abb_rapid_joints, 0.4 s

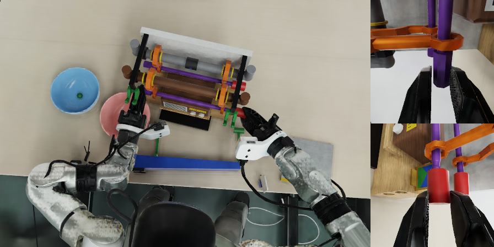R joints -43 -86 50 -21 13 -6 6, 326 -113 152, 68 64 -36, 51 -6 86, 21. L joints -51 66 -72 -41 7 71 27, 351 135 153, 99 -11 -2, -2 2 -100, 17. Camera 77 -5 940, 26 3 -97, 13 -99 0
T_ROB_R: MoveAbsJ [-42.8,-86.3,49.8,-21.0,13.1,-6.4,5.7], vmax, fine, tool0;
T_ROB_R: g_MoveTo 20.5;
T_ROB_L: MoveAbsJ [-50.9,65.6,-71.9,-41.5,7.1,71.1,27.0], vmax, fine, tool0;
T_ROB_L: g_MoveTo 16.6;

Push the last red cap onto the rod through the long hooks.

T_ROB_R: MoveAbsJ [-44.7,-83.5,50.1,-24.0,12.3,-0.5,6.5], vmax, fine, tool0;
T_ROB_R: g_MoveTo 8.6;
T_ROB_L: MoveAbsJ [-50.9,65.6,-71.9,-41.5,7.1,71.4,27.0], vmax, fine, tool0;
T_ROB_L: g_MoveTo 1.1;
